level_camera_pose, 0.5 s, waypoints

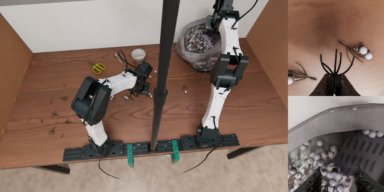R 366 592 797, 13 68 72, 98 0 -17, 33. L -33 796 507, 6 93 35, 97 2 -22, 1. Camera 879, -2 86 51, 100 2 0
R592648449513568572598500483033 L492699377506593535597502478001

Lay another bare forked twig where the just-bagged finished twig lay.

L521704380521595525573501432000
